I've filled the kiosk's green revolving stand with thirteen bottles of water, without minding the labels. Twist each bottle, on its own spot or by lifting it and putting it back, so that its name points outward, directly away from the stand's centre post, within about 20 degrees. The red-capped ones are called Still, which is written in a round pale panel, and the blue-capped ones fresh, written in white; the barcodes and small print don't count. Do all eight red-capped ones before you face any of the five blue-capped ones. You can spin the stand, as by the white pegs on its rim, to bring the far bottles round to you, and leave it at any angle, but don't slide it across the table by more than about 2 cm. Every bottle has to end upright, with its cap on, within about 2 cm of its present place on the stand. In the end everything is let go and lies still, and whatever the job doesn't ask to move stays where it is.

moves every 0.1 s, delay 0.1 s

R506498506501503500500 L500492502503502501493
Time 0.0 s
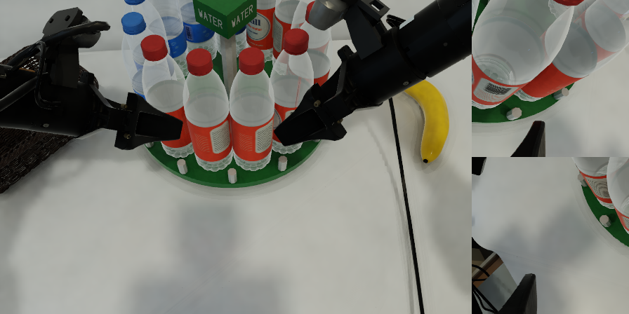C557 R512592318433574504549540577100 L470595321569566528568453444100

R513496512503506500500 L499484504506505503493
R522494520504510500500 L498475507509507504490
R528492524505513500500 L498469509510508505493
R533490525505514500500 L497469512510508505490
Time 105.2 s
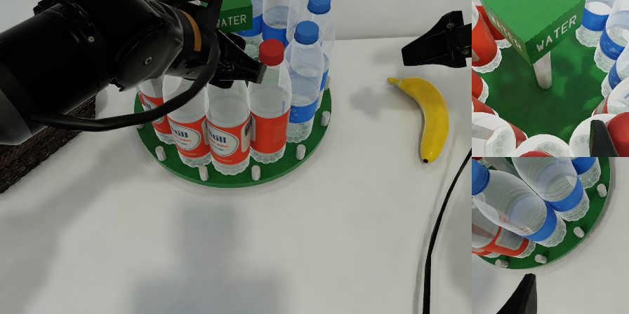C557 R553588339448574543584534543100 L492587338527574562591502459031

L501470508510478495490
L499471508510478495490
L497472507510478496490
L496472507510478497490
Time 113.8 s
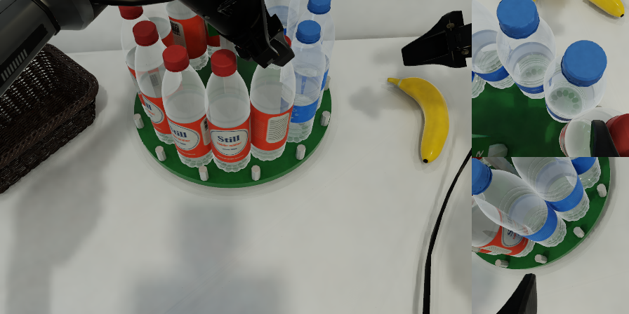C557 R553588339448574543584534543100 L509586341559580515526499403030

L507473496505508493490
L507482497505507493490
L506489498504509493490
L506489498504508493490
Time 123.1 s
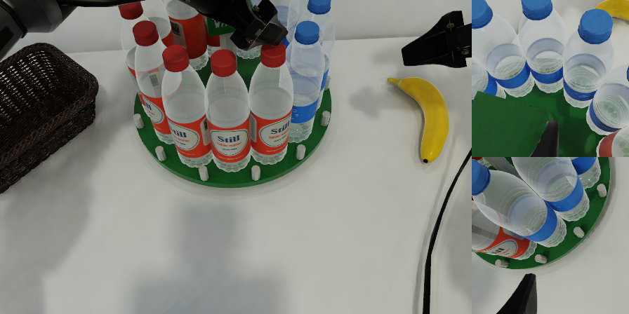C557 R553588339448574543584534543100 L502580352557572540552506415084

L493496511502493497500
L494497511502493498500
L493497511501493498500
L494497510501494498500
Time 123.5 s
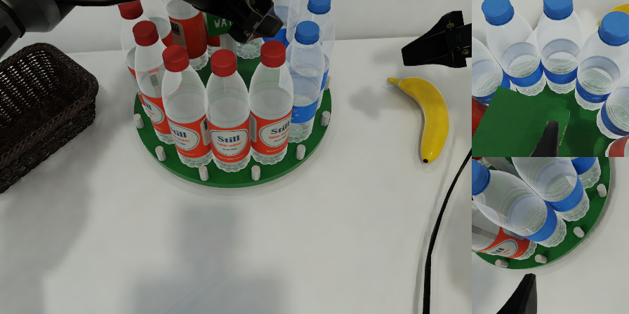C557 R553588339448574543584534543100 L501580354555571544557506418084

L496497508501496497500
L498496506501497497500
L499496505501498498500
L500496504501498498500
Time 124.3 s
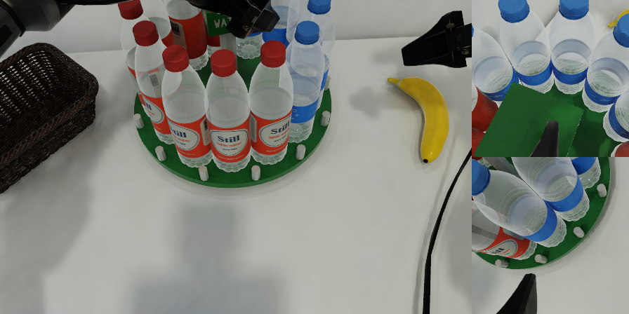C557 R553588339448574543584534543100 L500580356554570546560506420084

hold
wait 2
L498499503502492499500
L496499507503484498500
L495499509503478497500
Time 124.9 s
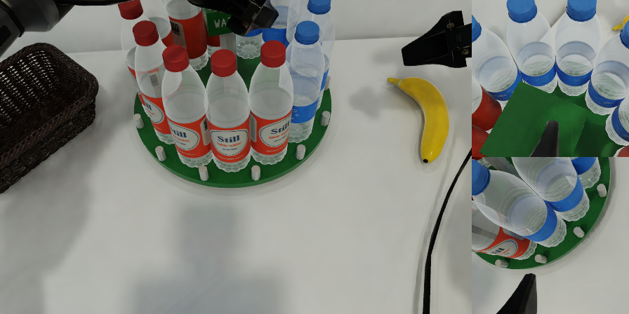C557 R553588339448574543584534543100 L499580358551569551567506426084

L495498508504476497500
L494497508504476497500
L493497509504476497500
L493497509504475497500
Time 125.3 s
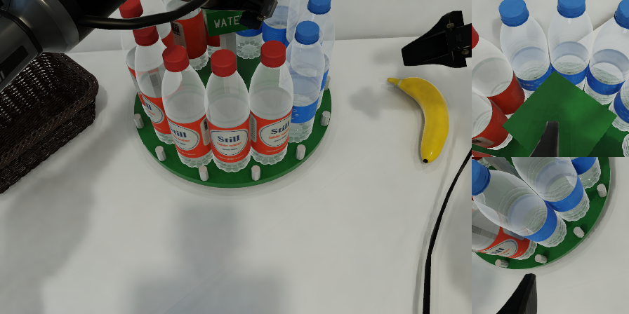C557 R553588339448574543584534543100 L497579361537565566585506447084

L493498509504475497500
L493501509504475498500
L492503509502476499500
L493503507501482500500
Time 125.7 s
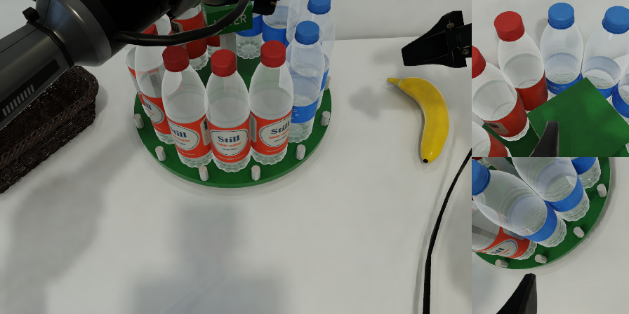C557 R553588339448574543584534543100 L495578365520560577596504472084

L493502506501483500500
L493502506502482500500
L494502504502483500500
L494502504502481500500
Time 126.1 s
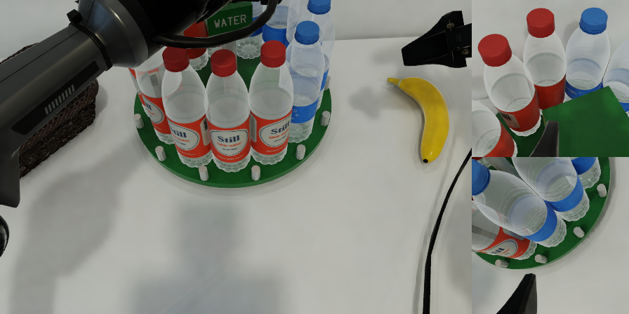C557 R553588339448574543584534543100 L494578367507558581600502491084

L493501504502478500500
L494501502501483501500
L495502499500490502500
L496501498500496502500
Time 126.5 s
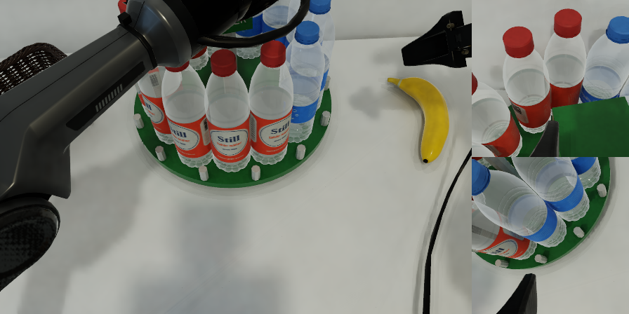C557 R553588339448574543584534543100 L493579369493557582600500508084

L497501498
L497501498
L497501498
L498501498
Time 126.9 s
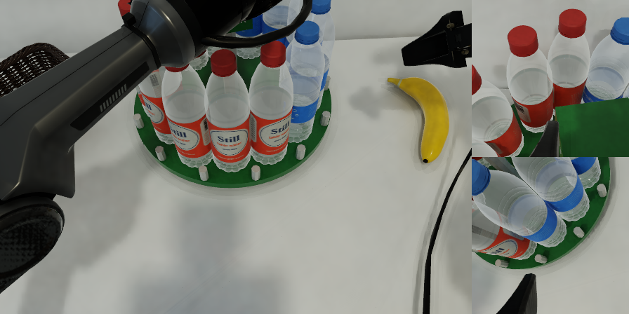C557 R553588339448574543584534543100 L493578369492556582600500509084

L498501498
L499502499
hold
hold
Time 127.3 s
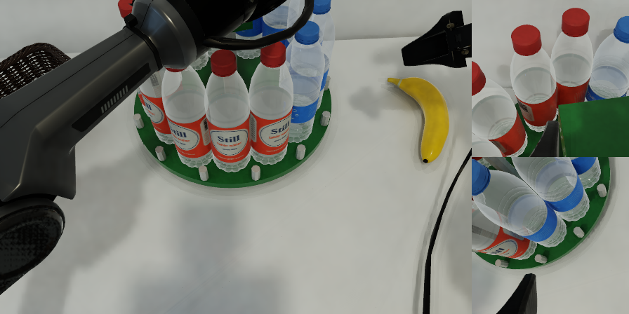C557 R553588339448574543584534543100 L493579368491556582600502510084

hold
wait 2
L499508504500497500500
L498517508500495500500
L498523510500493500500
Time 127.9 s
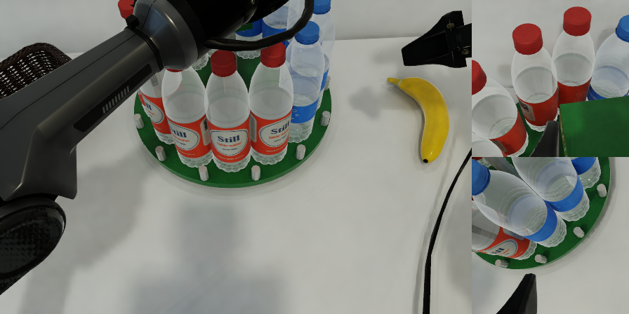C557 R553588339448574543584534543100 L492580369489556582599502512084

L497525511500493499500
L497521508501493499500
L498517504501494499500
L498512502501496500500
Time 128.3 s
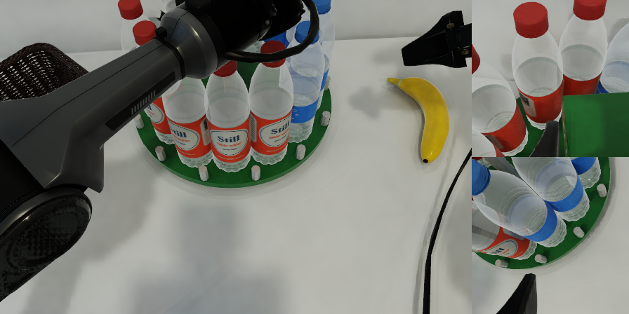C557 R553588339448574543584534543100 L492588371484556581598501519084

L499508501
L500505501500499500471
L501503501500499500471
L501502501500499500484
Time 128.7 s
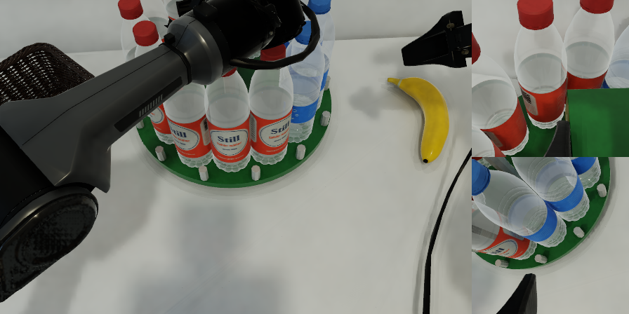C557 R553588339448574543584534543100 L491589371481555581598502522064

L503502501500500499492
L503502501500500499492
L503502501500500499491
L503502501500503499490
L503502501500506500490
L503502501500512500490
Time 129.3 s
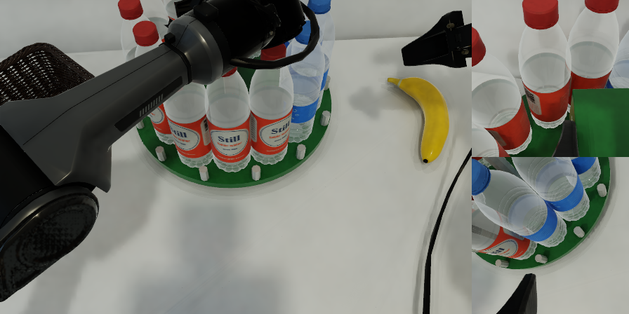C557 R553588339448574543584534543100 L491589371481555581598502521064

L503502500500518500490
L505502500499523500490
L505501499499526500490
L505501499499528500490
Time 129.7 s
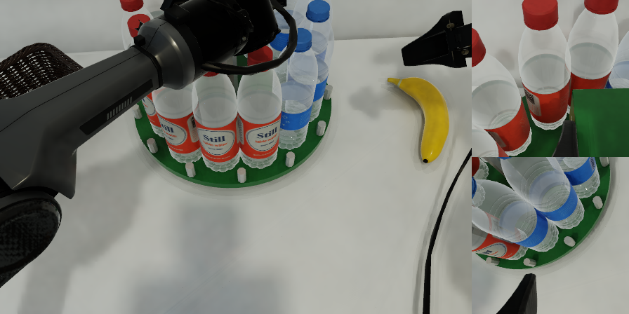C557 R553588339448574543584534543100 L491589372497555584600501502064

L505501499499529500490
L504501499500528501490
L504501499500528501490
L504501498500528501490
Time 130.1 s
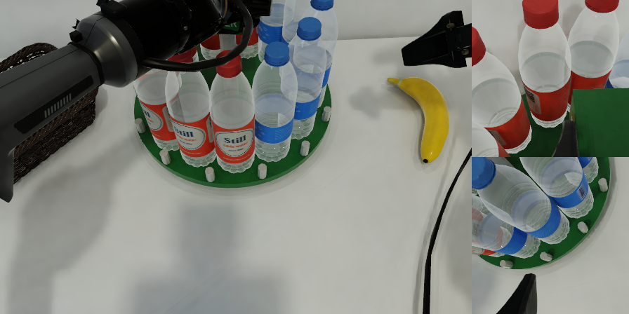C557 R553588339448574543584534543100 L492589371522556580596501473064

L503501498501528501490
L503501498501528501490
L503501498501527501490
L502501498501527500490
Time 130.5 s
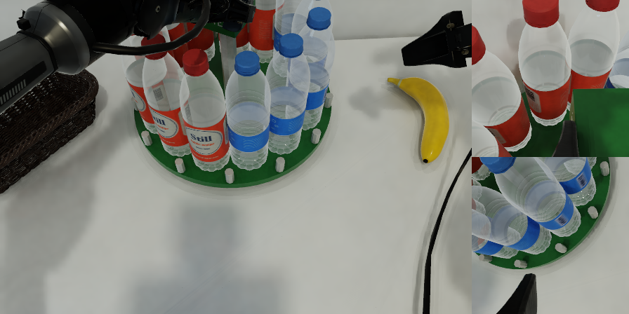C557 R553588339448574543584534543100 L492589371544557569584501446064

L502501497501527500490
L503501496501527500490
L503501497501527501490
L502502496500527501490
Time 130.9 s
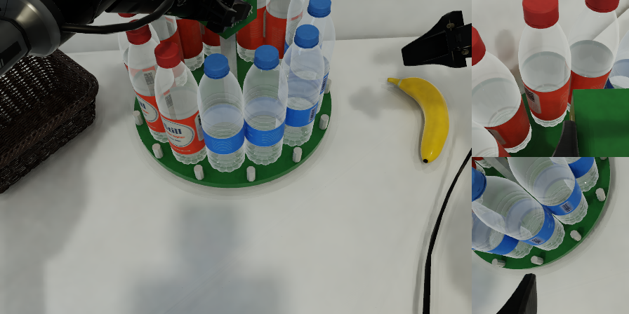C557 R553588339448574543584534543100 L493589371562557554565501424064

L502501496500527501490
L501501496500527500490
L501502497501527500490
L501502497501524500490
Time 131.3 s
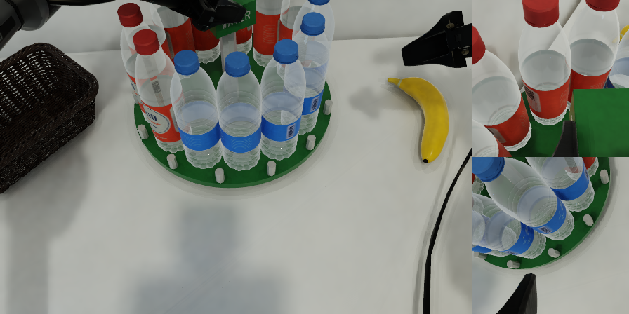C557 R553588339448574543584534543100 L493589370575558534541501409064

L500502497500520500490
L499502498500515499490
L499502499500511499490
L499502499500506499521
